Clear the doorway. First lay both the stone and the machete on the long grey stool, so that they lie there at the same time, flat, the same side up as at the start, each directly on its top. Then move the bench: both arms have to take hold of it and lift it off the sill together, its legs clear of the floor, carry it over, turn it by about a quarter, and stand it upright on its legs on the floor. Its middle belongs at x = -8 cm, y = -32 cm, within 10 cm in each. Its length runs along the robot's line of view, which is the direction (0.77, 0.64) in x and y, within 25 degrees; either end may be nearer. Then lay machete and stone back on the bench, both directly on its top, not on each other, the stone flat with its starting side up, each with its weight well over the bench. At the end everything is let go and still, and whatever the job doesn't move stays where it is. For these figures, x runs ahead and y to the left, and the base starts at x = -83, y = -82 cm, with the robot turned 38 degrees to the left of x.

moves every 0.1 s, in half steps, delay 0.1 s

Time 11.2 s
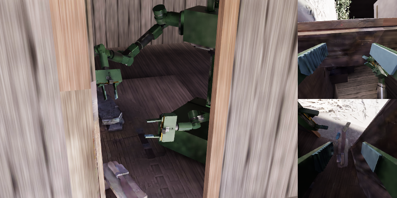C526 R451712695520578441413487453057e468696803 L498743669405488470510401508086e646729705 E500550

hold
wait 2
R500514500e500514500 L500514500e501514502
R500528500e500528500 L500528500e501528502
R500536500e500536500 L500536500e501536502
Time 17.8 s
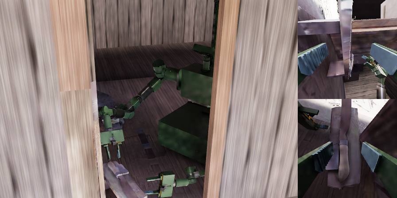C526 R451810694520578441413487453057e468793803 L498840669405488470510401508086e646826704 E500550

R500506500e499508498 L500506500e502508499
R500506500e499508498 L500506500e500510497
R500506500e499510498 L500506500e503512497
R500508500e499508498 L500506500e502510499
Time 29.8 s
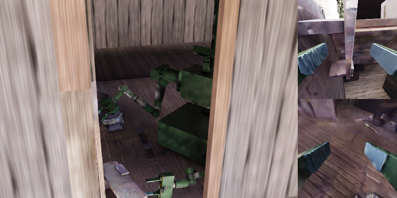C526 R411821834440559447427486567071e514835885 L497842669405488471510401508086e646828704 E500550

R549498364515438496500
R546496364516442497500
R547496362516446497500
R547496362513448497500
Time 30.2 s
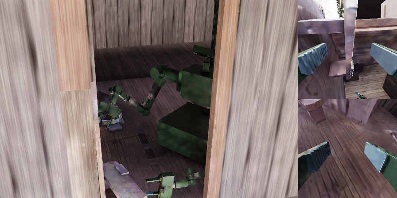C526 R422822805470568433405484527071e494831883 L497842669405488471510401508086e646828704 E500550

R547494362513452497500
R547494362513456500500e419472409
R547492362511460501500e433470400
R546494364511464501500
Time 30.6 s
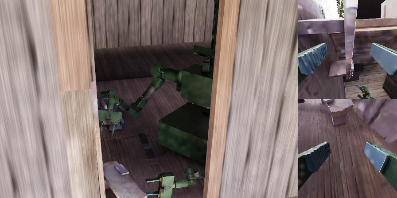C526 R432821776494575434401485492071e477826865 L497842669405488471510401508086e645828704 E500550

R546492361511470501500
R547490360511472501500
R547490360511474504500
R547490360509478505500
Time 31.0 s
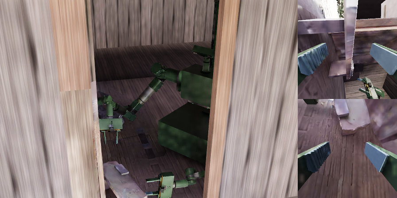C526 R442821747508581441406486469071e469819841 L497842669405488471510401508086e645828704 E500550

R546490361508480504500
R547490362510480502500
R542490382508482504500
R535492398507484505500
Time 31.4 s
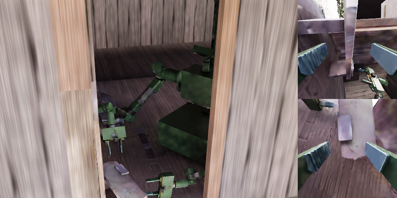C526 R451820719515585449412487454071e469808817 L497842669405488471510401508086e646828704 E500550

R524494431504490502500
R515494459503494500500
R506498482
R503500495
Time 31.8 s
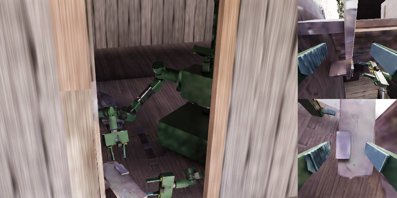C526 R456819706517587453416488448071e470800806 L498842669405488470510401508086e646828704 E500550

R500500500
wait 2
R506512495
R511524491
R521546485
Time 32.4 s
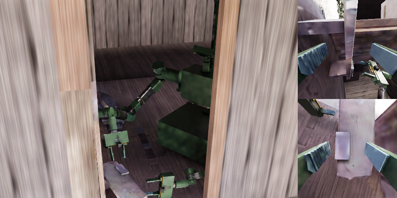C526 R456819705517587453416488448071e471800805 L498842669405488470510401508086e646828704 E500550

R530566480500502500500
R523566484
R511558491
R502540496
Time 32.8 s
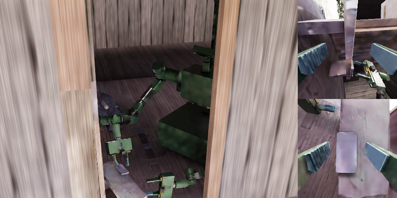C526 R461831701516586452415488448071e475805806 L498842669405488470510401508086e646828704 E500550

R499526498
R497512500500500500460
R500504500500500500460e512506498
R500502500500500500460e510506497
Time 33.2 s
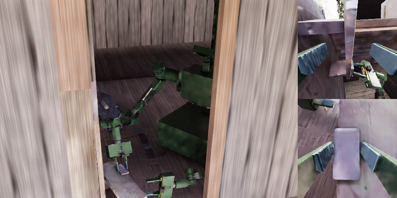C526 R461835701516586453415488448054e476806807 L498842669405488470510401508086e646828704 E500550

R500504500500500500460
R500502500500500500460
R500502500500500500460
R500492500
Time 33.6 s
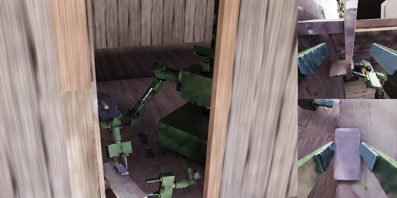C526 R461835701517586452415488448052e477806806 L498842669405488470510401508086e646828704 E500550

R500480500
R500462500
R500448500
R499456498
R499468498
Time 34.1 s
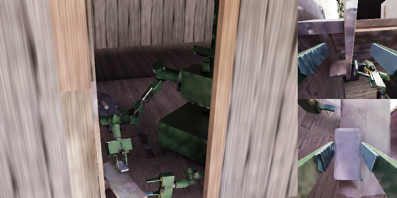C526 R461829701516587453416488448052e476804805 L498842669405488470510401508086e646828704 E500550

R502484499
R502496499
hold
hold
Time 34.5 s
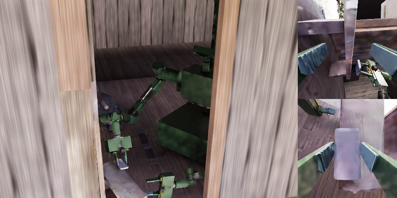C526 R461826701516587453416488448052e475803804 L498842669405488470510401508086e646828704 E500550

R496500514500502500490
R493500529499504498490
R486504561496508498490
R479506587496510498490
R470510618496514495490
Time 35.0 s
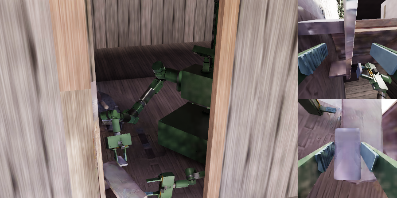C526 R459825710515586450414487451052e475808811 L498842669405488470510401508086e646828704 E500550

R468508638495516497490
R466512647496518495490
R465512646496520495490
R466510647497522497490
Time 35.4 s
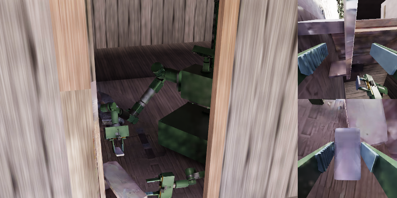C526 R453826738511583446408488463052e474819832 L498842669405488470510401508086e646828704 E500550

R469510648499524496490
R469510648499526496490
R470512649500528497490
R470512649502530496490
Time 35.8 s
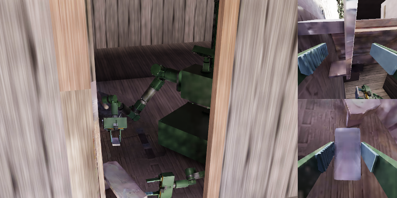C526 R446827769503582443402490480052e477826857 L498842669405488470510401508086e646828704 E500550

R471512648503532495490
R473510649503534495490
R473510649503534495490
R473512649503534495490e545490621
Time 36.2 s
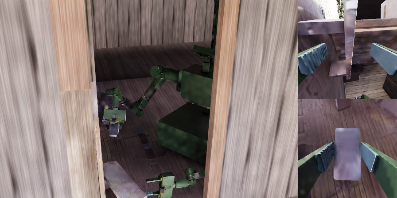C526 R439828800493583445400494504052e484828880 L498842669405488470510401508086e646828704 E500550

R474512648505534496490e551484619
R474510648505534496490
R474510648503534495490
R473510649503534495490
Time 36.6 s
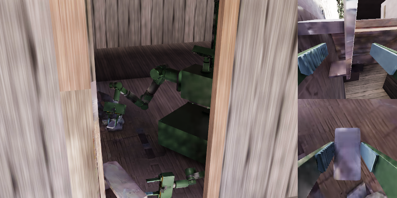C526 R433830831482585450404497529052e495826902 L498842669405488470510401508086e646828704 E500550

R476510650503534495490
R476510650502534496490
R474510648502534496490
R474510648503534495490
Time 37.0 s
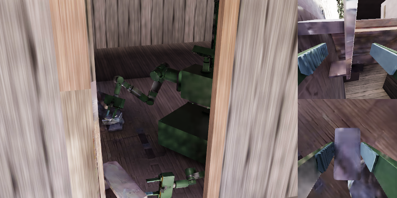C526 R427831862473586457415499552052e506822914 L498842669405488470510401508086e646828704 E500550

R476508647503534495490
R478518624503528497490
R482530601503524497490e532488523
R493542555500514497490e530498509
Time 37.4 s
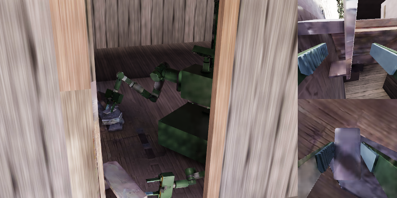C526 R422834890467588466428500570052e513819920 L498842669405488470510401508086e646828704 E500550

R498550520
R501544504
R501532502
R502516499500500500520
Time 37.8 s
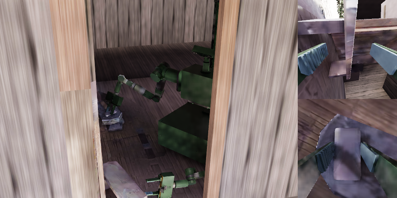C526 R422843896466588468431501573052e519820920 L497842669405488471510401508086e646828704 E500550

R500506500500500500520
R500502500500500500515
hold
hold
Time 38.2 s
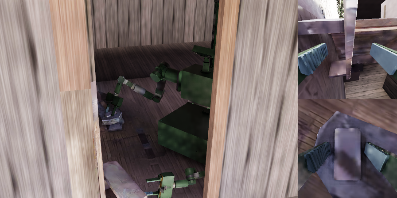C526 R422844896466588468431501573071e519820920 L497842669405488471510401508086e646828704 E500550

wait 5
R500486500
R500472500
R497450484505498506500
R493432469510494515500
R483452420524486535500
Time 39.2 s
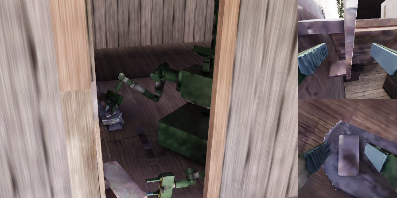C526 R422837893464588469430496572071e518820920 L497842669405488471510401508086e646828704 E500550

R475478378535480552500
R476490359538476555500
R476490359537476557500
R482494356530472558500
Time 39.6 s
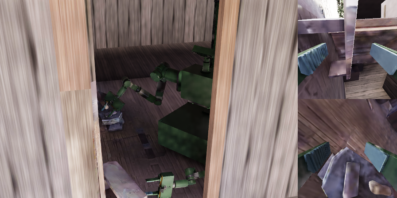C526 R416831870437576483430454555071e523824913 L497842669405488471510401508086e645828704 E500550

R488498354523470556500
R495504353512464555500
R501508351505458553500e557490510
R511516356497452549500e518476547
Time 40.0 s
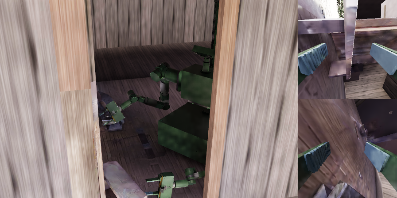C526 R413829838415545473447421532071e535828905 L497842669405488471510401508086e645828704 E500550

R513516356490446547500
R517522361486442546500
R519520360485438544500
R516518359490436542500
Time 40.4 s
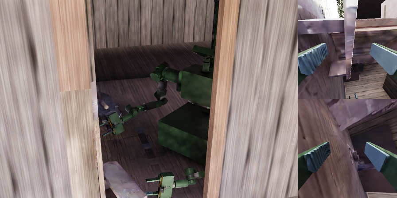C526 R416833808423512437468408521071e526823916 L497842669405488471510401508086e645828704 E500550

R512514358492434540500
R506510357496432539500
R503506357501432538500
R500502357504432536500
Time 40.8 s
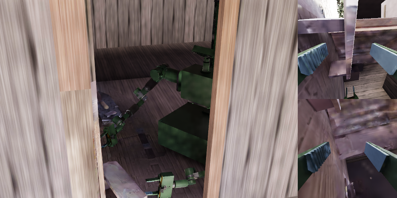C526 R420838777462492408485402515071e487817913 L497842669405488471510401508086e645828704 E500550

R502502355507432536500
R502498358505436535500
R504498358506440532500
R513498375503464519500
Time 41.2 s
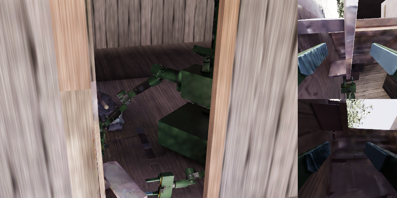C526 R421840748512493401504400508071e458811885 L497842669405488471510401508086e645828704 E500550

R517494392499486508500
R519500429500494503500
R513500456
R506500479
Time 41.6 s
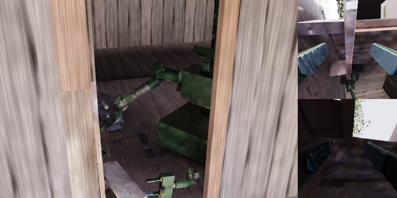C526 R426840728525495403509401508071e452810861 L498842669405488470510401508086e646828704 E500550

R501500494
hold
hold
R504500489 L488498495
R508500481 L475496492
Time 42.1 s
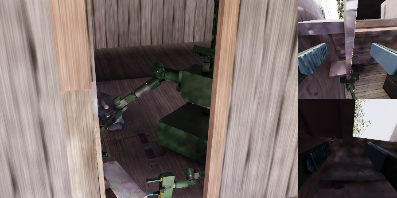C526 R426840727525495403510401508071e453810858 L498843668405488470510401508086e645828704 E500550

R512498461 L452490485500500500494
R514498445 L435486481500500500494
R518496436 L428482476498500501492
R519496438 L428482476498500501494
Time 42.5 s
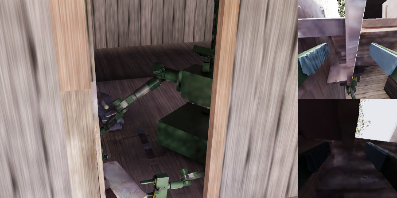C526 R428839720525495403510401508071e453810853 L489842666405489470509401507082e637825702 E500550

R516498453 L445482483e434470502
R510498468 L463486489e455482508
R503498485500500500460 L482496497500500500460
R502498496500502500460 L494498499500500500460
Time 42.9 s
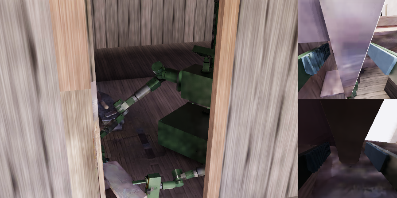C526 R431839709525494403509401508063e455810844 L478840662405488470510401508069e623818702 E500550

R500502500500502500460 L500500500500500500460
R498502501500500500463 L500500500500500500460
R500500500500500500475 L500502500500500500470
R500500500499500498476 L500502500500500500476
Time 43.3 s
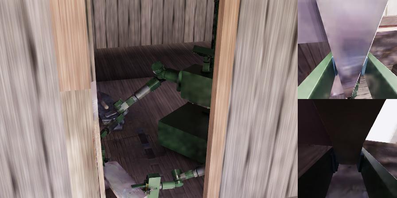C526 R431838708525494403510401508025e455810843 L477839662405488470510401508025e622818702 E500550

R498502501499500498476 L500500500500500500476
L500500500500500500476
R500490500 L500490500
R500478500 L500480500
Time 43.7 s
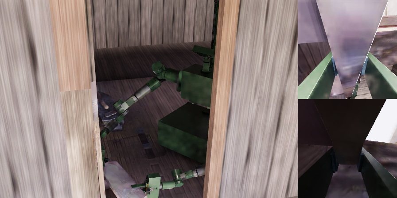C526 R431838708525494403510401508025e455810844 L477839662405489470510401508025e622818702 E500550

R500462500 L500464500
R500450500 L502450499
R498456501 L500452497
R498466501 L502466499
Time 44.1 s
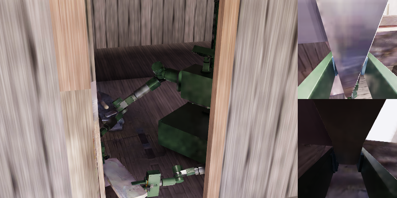C526 R431832709524495403508401507025e453809848 L477833662405490471508401507025e625820703 E500550

R498482501 L502482499
R498494501 L500490497
R499498498 L499496498
L500496497
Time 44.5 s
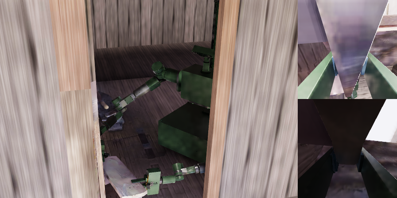C526 R431830709524496403508401507025e452808850 L477830662405490471508401507025e626821704 E500550

L500494497
L500494497
hold
hold
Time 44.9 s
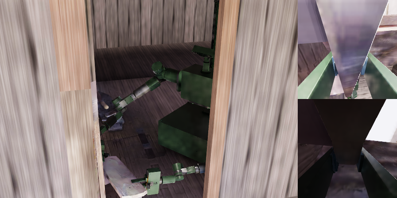C526 R431829709524495403509401507025e452808850 L477830662405490471508401507025e626821704 E500550

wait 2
R505500512 L501500507
R512500524501504502490 L501500514500504500490
R525502549501508502490 L503502529500510500490
R537504570500510500490 L505502540500512500490
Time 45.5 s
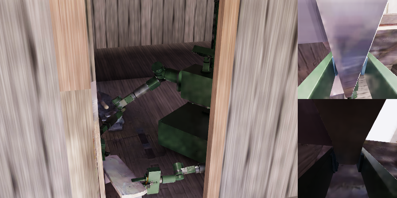C526 R433829712522495403509401507025e452809857 L477830664404489473509401507025e627821704 E500550

R552506597503514500490 L506502557500516500490
R563504614503518500490 L506502567501520502490
R571506621503518500490 L506502573500522500490
R572506619503520500490 L506502573500522500490
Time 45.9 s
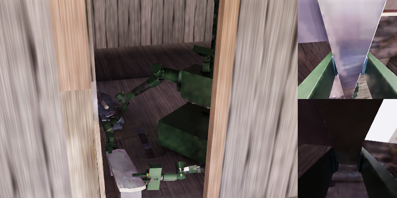C526 R442828733509496400511401505025e458812883 L478829678402489485510401505025e631821699 E500550

R577506615503520500490 L503500576500522500490
R576506614502518499490 L502500578500524500490
R577506610502518499490 L502500578500524500490e502498493
R581508607503518500490 L502502578500522500490e499504506
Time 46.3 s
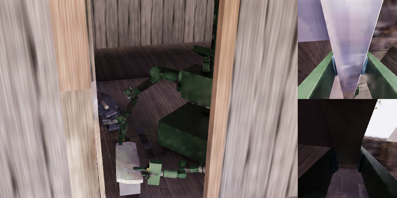C526 R457828756494498400512401502025e475813910 L479829694401489502511401502025e633818694 E500550

R581506604503520500490 L501504582500520500490
R581506602502520499490 L500504585500522500490
R583504598502518499490 L499502587500522500490
R583504595502518499490 L499500587500522500490e485500510
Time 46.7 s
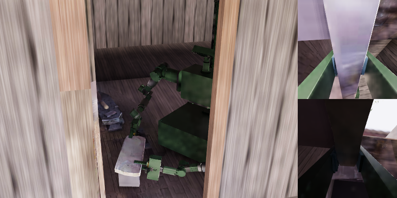C526 R472828778479499402512401499025e506812928 L479830712402489518511401499025e631817693 E500550

R578506589502518499490 L499502584500522500490e488512526
R575510581502518499490 L498508582500520500490
R550526552502512499490 L499524555500512500490
R529540528500506500490 L499538530500506500490
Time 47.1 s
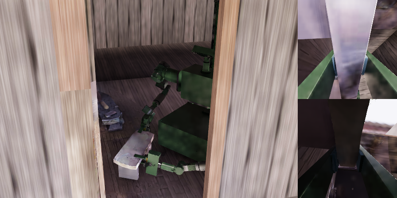C526 R486830795467500406511401496025e540804937 L479831729406489532511401497025e628818696 E500550

R513540510 L499542511
R507536502 L500536503
R504526499 L499528498e497516528
R503520497 L499520498e500516531
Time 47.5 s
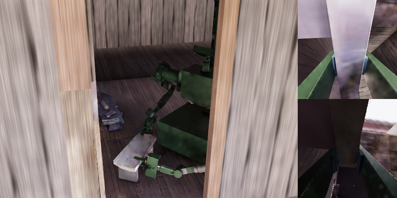C526 R489837798465499406511401496025e549804935 L479838732407488535511401497025e625819700 E500550

R502512499500500500537 L500512500500500500538
R503504500502500499537 L500508500499500498538
R503502500502500499528 L499506498499498498529
R503502500500500500508 L500508500500500497509
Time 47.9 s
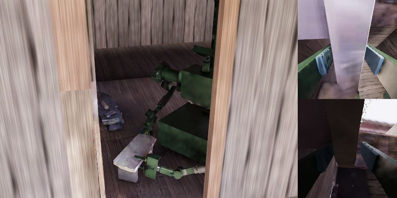C526 R489838797465499406513401497057e549805934 L478839731407487534513401497058e625821703 E500550

R503504500 L500508500
L500506500
hold
hold
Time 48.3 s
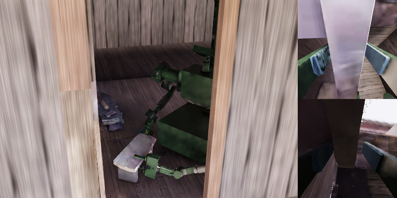C526 R489838797465499406513401497061e550805934 L478839732407487535512401497062e625821703 E500550

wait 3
R505500512 L512502495
R509500524 L524504491
R517502548 L543508483e548522502
R524502566 L559512477e564528502
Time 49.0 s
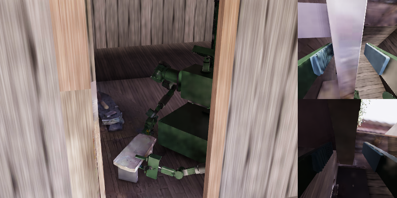C526 R491838801465499406512401497061e552802935 L481838730407487535512401496062e629822702 E500550

R489498574497516490500 L565516475
R452490577493532482500 L565514475
R413484577490548475508 L550510482
R389480576486558467508 L534508487e537516511
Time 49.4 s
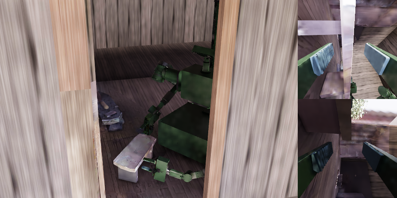C526 R485837816451499413503400499064e564794936 L494841725407488535512401497062e641825700 E500550

R381478576486560462506 L516506494e519516520
R379478577487558459500 L506504501
R381480578486556455500
R383480579484552453500
